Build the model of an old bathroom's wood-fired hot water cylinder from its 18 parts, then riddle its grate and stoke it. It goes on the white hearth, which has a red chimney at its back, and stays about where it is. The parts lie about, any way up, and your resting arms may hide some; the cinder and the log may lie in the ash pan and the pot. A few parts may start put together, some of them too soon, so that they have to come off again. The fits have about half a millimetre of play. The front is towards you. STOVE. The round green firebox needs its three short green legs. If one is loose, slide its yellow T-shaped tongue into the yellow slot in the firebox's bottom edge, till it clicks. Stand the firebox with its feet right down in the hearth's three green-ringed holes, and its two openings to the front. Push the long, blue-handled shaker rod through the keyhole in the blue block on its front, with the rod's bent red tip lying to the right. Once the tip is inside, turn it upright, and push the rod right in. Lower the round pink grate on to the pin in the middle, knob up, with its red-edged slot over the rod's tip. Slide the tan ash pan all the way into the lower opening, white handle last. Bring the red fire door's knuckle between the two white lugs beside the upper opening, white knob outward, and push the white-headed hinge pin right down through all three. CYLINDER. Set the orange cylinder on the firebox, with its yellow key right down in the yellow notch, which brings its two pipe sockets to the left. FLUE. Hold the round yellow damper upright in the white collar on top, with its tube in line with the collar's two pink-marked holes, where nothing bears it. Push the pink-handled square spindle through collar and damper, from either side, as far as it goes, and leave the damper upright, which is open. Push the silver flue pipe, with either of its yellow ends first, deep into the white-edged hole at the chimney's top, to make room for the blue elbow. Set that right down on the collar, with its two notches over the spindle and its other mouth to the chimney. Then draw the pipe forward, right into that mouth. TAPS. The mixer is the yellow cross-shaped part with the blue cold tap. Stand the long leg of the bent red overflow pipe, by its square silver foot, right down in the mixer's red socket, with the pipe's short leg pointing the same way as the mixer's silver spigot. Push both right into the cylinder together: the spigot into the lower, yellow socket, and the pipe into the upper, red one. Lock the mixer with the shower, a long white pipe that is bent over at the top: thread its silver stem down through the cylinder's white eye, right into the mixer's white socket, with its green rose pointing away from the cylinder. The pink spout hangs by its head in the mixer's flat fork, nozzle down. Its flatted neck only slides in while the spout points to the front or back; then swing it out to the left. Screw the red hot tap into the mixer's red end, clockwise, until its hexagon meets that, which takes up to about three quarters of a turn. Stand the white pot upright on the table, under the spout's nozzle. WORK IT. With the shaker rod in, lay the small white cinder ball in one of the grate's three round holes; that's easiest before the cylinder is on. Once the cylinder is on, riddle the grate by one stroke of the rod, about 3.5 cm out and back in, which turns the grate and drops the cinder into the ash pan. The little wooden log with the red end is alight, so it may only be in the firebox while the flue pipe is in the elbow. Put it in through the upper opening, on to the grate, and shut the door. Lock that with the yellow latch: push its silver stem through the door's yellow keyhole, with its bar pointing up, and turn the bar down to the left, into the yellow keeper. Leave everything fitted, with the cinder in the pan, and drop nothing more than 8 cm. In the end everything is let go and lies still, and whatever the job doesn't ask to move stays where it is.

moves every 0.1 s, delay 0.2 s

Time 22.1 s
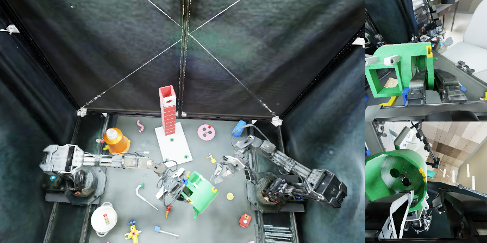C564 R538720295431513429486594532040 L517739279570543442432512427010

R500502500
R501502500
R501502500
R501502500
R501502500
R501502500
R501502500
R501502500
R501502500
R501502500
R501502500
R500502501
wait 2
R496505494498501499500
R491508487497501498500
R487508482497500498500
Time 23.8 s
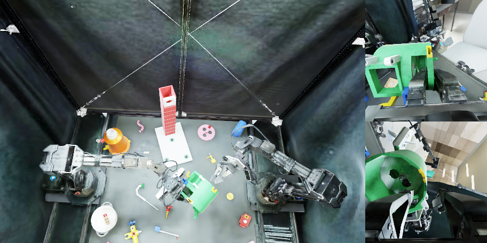C564 R538720295431512429486594530040 L517739279570543442432512427010

R487506481
R486503483499499500500
R485500484
R486500485
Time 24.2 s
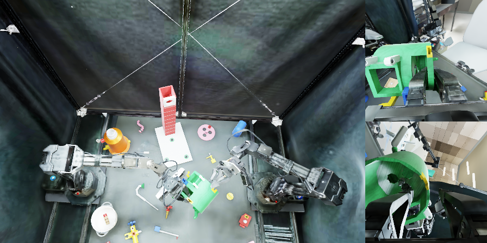C564 R535722290430512429487595528040 L517739279570543442432512427010

R487499485
R490498488
R492497490502499502500
R492497492
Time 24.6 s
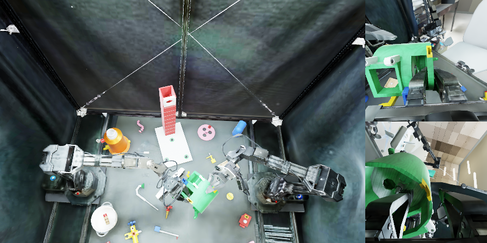C564 R530723285430512429489596527040 L517739279570543442432512427010

R493496492501499503500
R493497492
R494496492
R496498495
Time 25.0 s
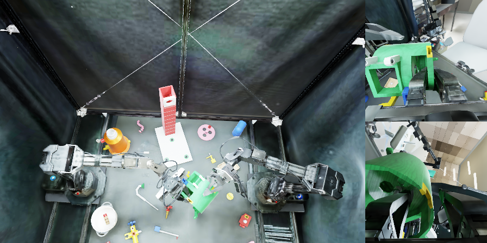C564 R527724283430512429488595527040 L517739279570543442432512427010

R499498497501500501500
R500497498
R500497498
R501497497
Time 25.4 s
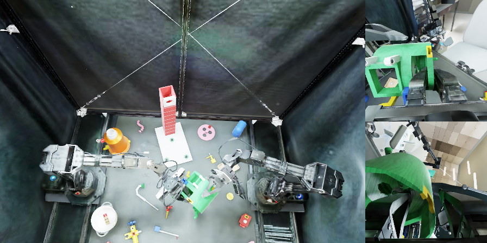C564 R526724282430512430488595527040 L517739279570543442432512427010

R501496497
R501497496
R500498497
R501498496
R501497497
R501497497
R500497497
R500497497
R501498497
R501497497
R501497497
R500497497
R501498497
R500497497
R501497497
R501497497
R500497497
R501497497
R501497497
R501497497
R500497497
R501497497
R501497497
R500497498
R500498498
R500497498
R500498498
R500498498
R500498498
R500498498
R500498498
R500498499
R500498499
R500498499
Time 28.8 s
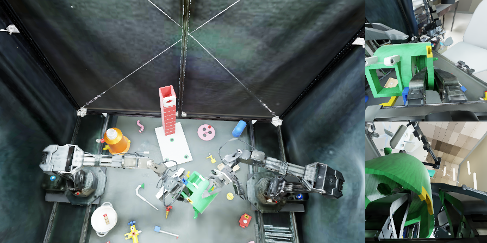C564 R526724282430512429488595528040 L517739279570543442432512427010

R500498500
R500498500
hold
R499497500501499500476
R499495500501499501476
R499495501501500501487
R500495500
R500497500500500501483
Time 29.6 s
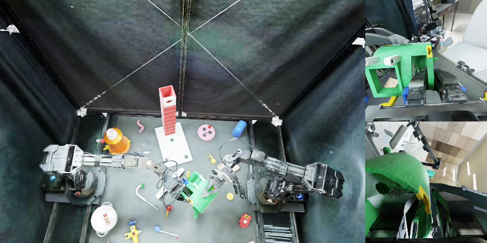C564 R526723282431512429487595528017 L517739279570543442432512427010

R499499501500500500483
R499500500500500500495
hold
hold
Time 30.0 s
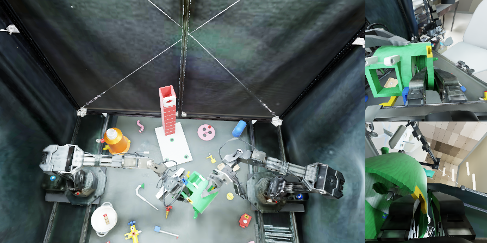C564 R526722281431511429487595528004 L517739279570543442432512427010

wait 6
L500500500500500500514
L500500501500499500505
hold
R501498500
R501497500 L499502500
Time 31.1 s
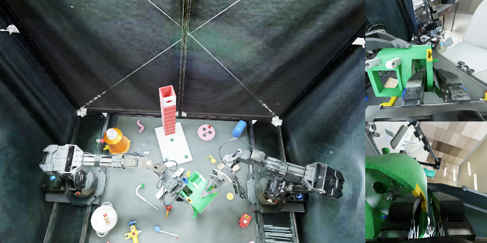C564 R526723282430513429488595529004 L517738279570543443433512427016

R500497500 L499502500
R500497500 L499503500
R500498500 L494501503
R500496500 L490499507
R500496500 L487497511501500501506
R500497500 L485496512501501501506
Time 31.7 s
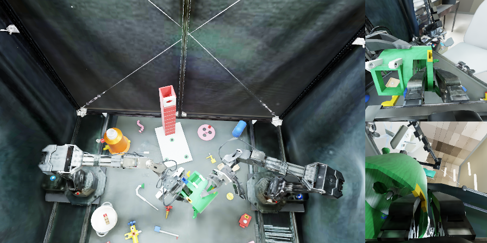C564 R526723282431513429488595529004 L517738279571542443433512427015

R500497500 L482495515
R500497500 L480494515
R500496500 L482496513
R500496500 L485499511
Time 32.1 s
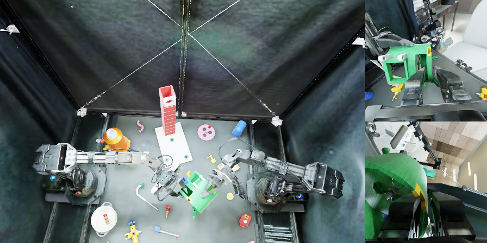C564 R526723282431513429488595529004 L511734284570542443433514427020

R500497500 L487500508
R501497500 L489502508
R500497500 L491502507
R500497501 L492502506
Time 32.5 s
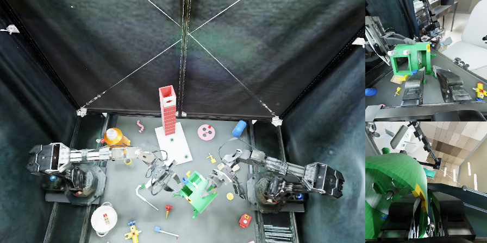C564 R526723282431513429488595529004 L507731287570542443433514427020

R500496500 L493503506
R500496500 L493504506
R500497500 L495505505
R500496500 L498505503
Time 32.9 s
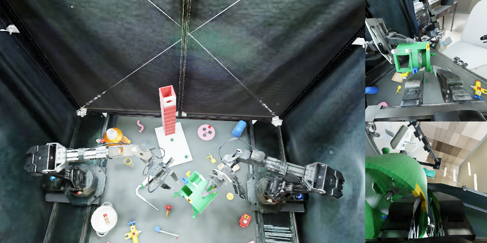C564 R526723282431513429488595529004 L504729289570542443433514428020

R500498500 L500506500
R501497500 L500506499
R500498500 L500505500
R500496500 L500506499
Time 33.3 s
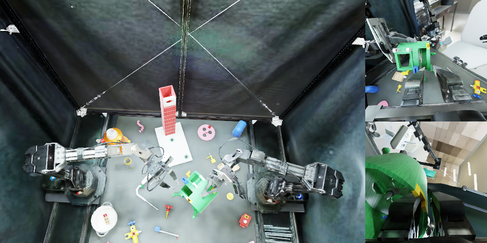C564 R526723282431513429488595529004 L503729290570542443433514427020

R500497500 L500506500
R500497500 L500504500
R500497500 L500505499
R500497500 L500505499
R500497500 L500506499
R500497500 L500505499
R500497500 L500505500
R500497500 L500506499
R501497500 L501505500
R500497500 L500505499
R501497500 L500505499
R500497500 L500506499
R500497500 L500506500
R500498500 L501505500
R500497500 L500505499
R500497500 L500505499
R500498500 L500505499
R500497500 L500506499
R500498500 L500505499
R501498500 L500505499
L500504499
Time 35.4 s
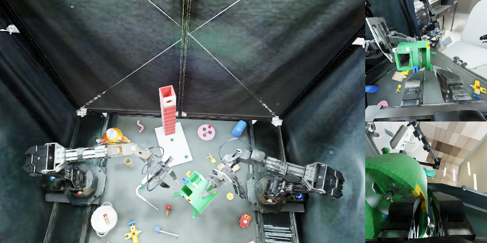C564 R526723282431512429488595529004 L503729290570542443433514427020

L500505499
R501499497503497503497 L498510514500496504535
R503499494506493506497 L494514527500493506535
R503501492508491507497 L492518539501490508522
R503503493506493504497 L493514531501492506500
R503502492506493504497 L493516528501493507500
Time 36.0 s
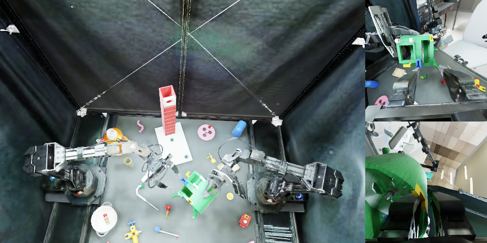C564 R527722280433512426481593532004 L503731296571545447436511424053

R504502492507492506497 L492521530500492509500
R505503491507491507497 L491524536500490510500
R504502493505493505497 L493519528500493508500
R503502493506493505497 L490521526500493509500
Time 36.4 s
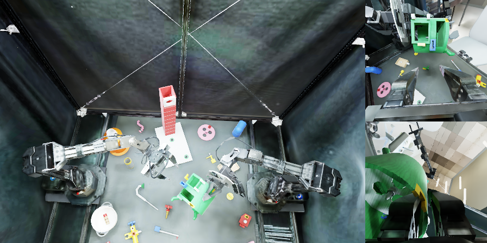C564 R528722278439513422472589537004 L501736307573552455444507418055

R504502492507492506497 L487524528499492510500
R506503490508491507497 L484528534499490512500
R504503493505494504497 L489522525499493509500
R504503493506493505497 L487523523499493509500
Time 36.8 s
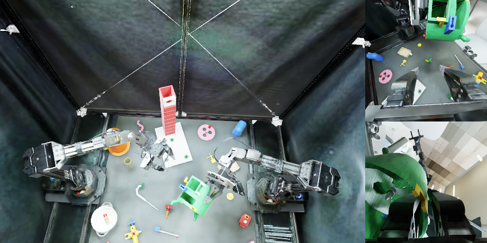C564 R529723275445515418462583540004 L497741317572558462452502412055

R504503492507492506497 L483526524499492511500
R505503491508491507497 L480528528499490512500
R506502490508490508497 L476529527499490513500
R506503490509489509497 L473529525499490514500
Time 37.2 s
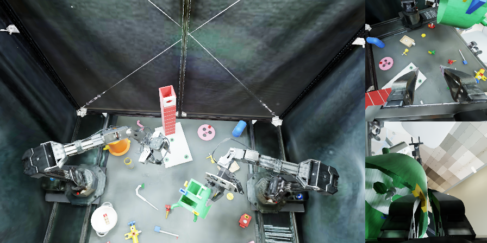C564 R531723273451517415454578542004 L494746324569564468459498409055

R505503491508490507497 L475526521499491513500
R506503490509490508497 L473526517498491514500
R506503489510489509497 L470528515498491515500
R505503491508491507497 L473524512499493513500
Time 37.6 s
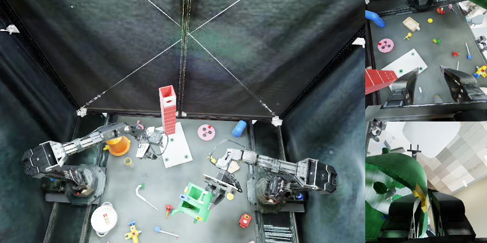C564 R533723269460522411440568543004 L485755334562575476474491404055

R506502491508490508497 L471525507500493514500
R506503490510489509497 L468527504500493516500
R505503492508491508497 L473523502500495513500
R505502491508490508497 L473524496500496515500
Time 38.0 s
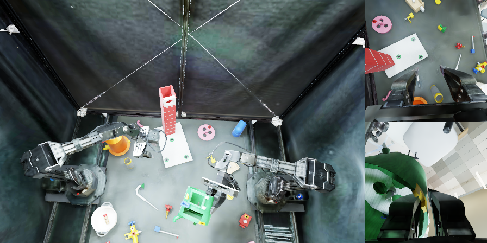C564 R535724266469527409429557542004 L476763338551584481486486402055

R506503490509489509497 L470526492501496517500
R505502491508491507497 L475523491501498515500
R506502491509491508497 L476522484503501515500
R506503491510490509497 L472523480504501517500
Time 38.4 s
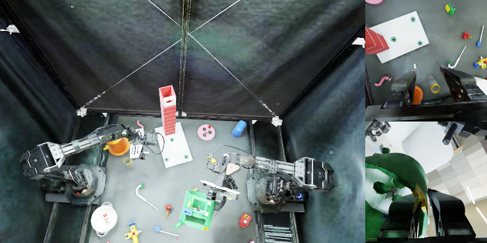C564 R537724262477534409419545537004 L467771338537592485496485401055

R505502492508491508497 L476521481503502515500
R505502492508490508497 L476520478505504515500
R505503491510489510497 L475520475507505516500
R504503492508491508497 L479517477507506513500
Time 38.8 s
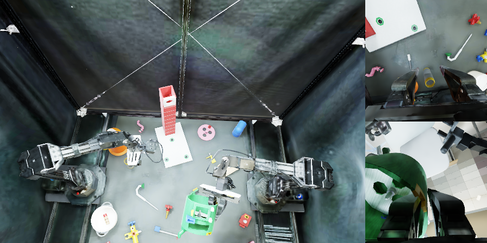C564 R539725259483540410412535532004 L459777332521597489499489401055

R505502491509490509497 L480516475509509512500
R506502491511489511497 L479515471512510513500
R504503493508491509497 L484512477509509510500
R505503492508490509497 L486510476511512508500
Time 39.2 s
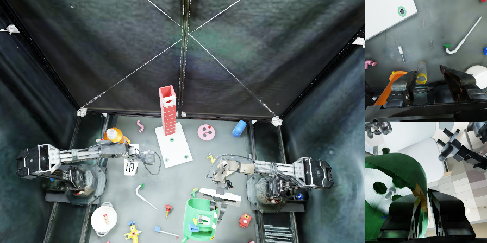C564 R541725256490548413405523524004 L452782324507600497496498400055

R506502491510489511497 L486510475514513507500
R507502488512487512497 L488510465516518505500
R507502487513486513497 L491509464516520503500
R506502488513486513497 L494507464515520500500
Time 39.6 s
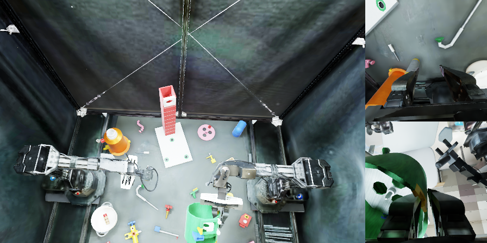C564 R544726253495556417401510513004 L448785314499599511483510402055

R505503489513486514497 L497505464515519498500
R503502493509491510497 L498505476511513498500
R502502494507492509497 L501504476508512497500
R501502495508492509497 L504502473507511495500
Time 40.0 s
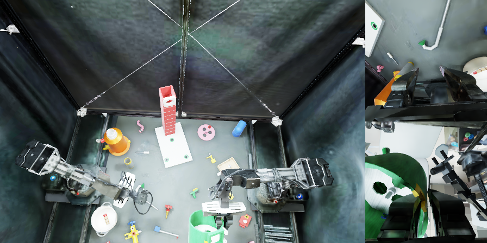C564 R547727248500567426400496497004 L446786299506597525464526410055

R502501494508491510497 L507500465507513493500
R502501492508490510497 L509500461505512492500
R502501493509491510497 L510499460504511491500
R502502493509491509497 L510499459503510491500
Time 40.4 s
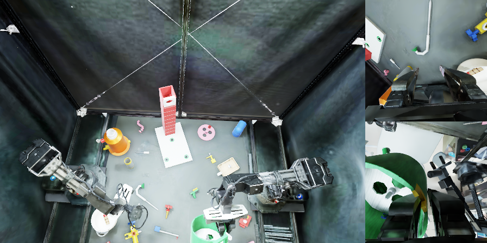C564 R548727246501573432402488486004 L447786289516594530456534417055

R501502496506494507497 L507500471503508494500
R499501499503497505497 L510500471501505493500
R498500502502499503497 L513500468499503492500
R498500503 L516499460499503491500
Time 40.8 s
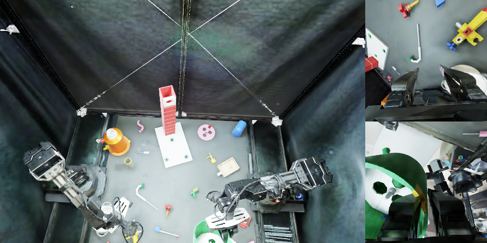C564 R549728244502578437404483476004 L449785276527592529453539421055

R498500502 L512500471500503494500
R498500501 L516501473498500494500
R498500502 L523501471497496493500
R498500502 L528501466496495491500
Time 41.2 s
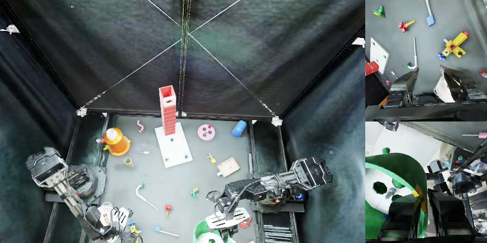C564 R549728244502578438405483476004 L452785265535590526455540420055

R498500502 L533502471495493492500
R498501502 L538503479495491493500
R498500502 L539504486495490493500
R498500501 L543504496496488494500
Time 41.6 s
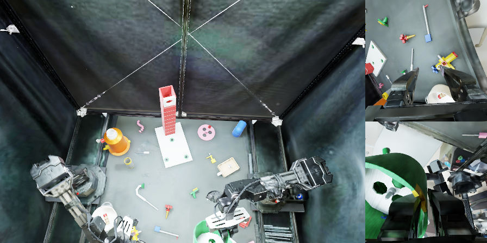C564 R549728244502579438405483475004 L461785255540589523466538414055

R498500501 L544505501496487494500
L541505504496487495500
R498500501 L541505509496487495500
R498500501 L541505513497487495500
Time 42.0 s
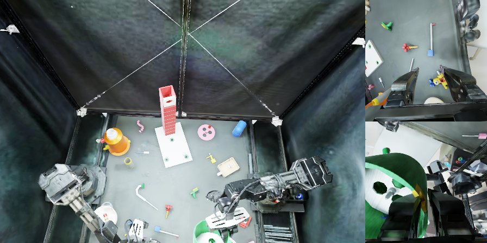C564 R549728244502579438405483475004 L474786253541588523482533407055

R498500501 L543506515497487495500
R498500501 L530504511498492497500
L529503515499492497500
L531504518498490496500
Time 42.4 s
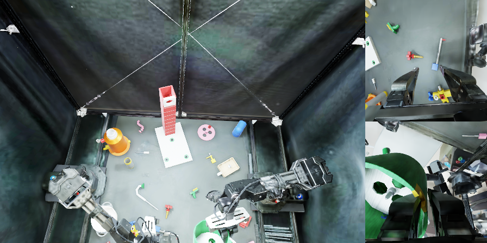C564 R549728244502579438405483475004 L487788256541588525499528404055

L537505524498488496500
L528503519499492496500
L527502521499492496500
L528503523498491496500
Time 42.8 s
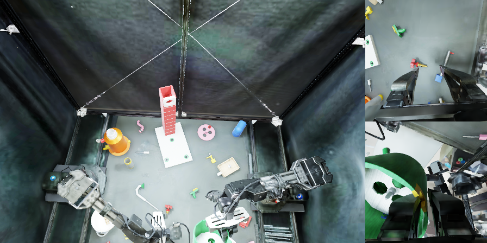C564 R549728244501579439405482475004 L497790262540587527512525404055

L533504529498489496500
L525502523499491497500
L523503524499492497500
L523504526498491497500
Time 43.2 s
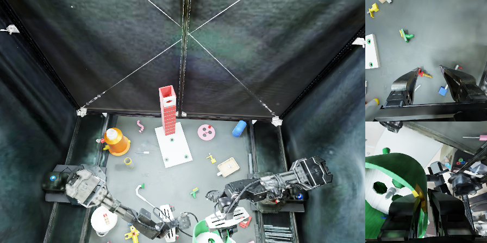C564 R549728244501579439405482475004 L506792270540587529524521405055

L525505532498490497500
L520502527499492497500
L518501523500493497500
L517501518500495497500
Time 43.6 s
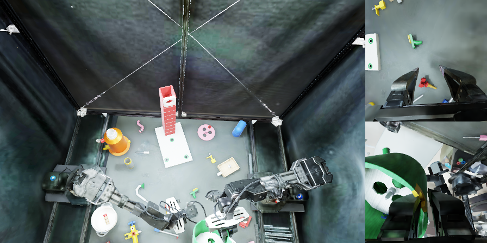C564 R549728244501579439405482475004 L513794278538587531535518408055

L516501517500495497500
L515501518500495498500
L513499515500496498500
L510499512500497498500
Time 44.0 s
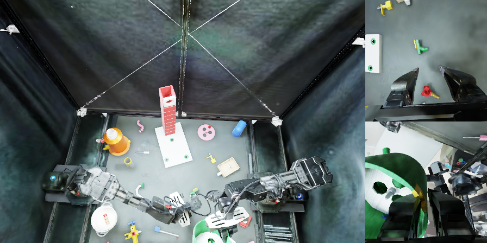C564 R549728244501579439405482475004 L518795284537587532542515410055

L509499510
L509499509501498498500
L509499509
L508498508
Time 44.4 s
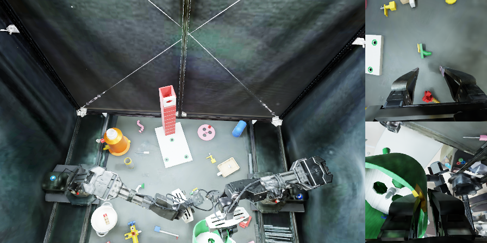C564 R549728244501579439405482475004 L520795288537587533545514412055

L505497506
L504494504
L503495503
L503495503
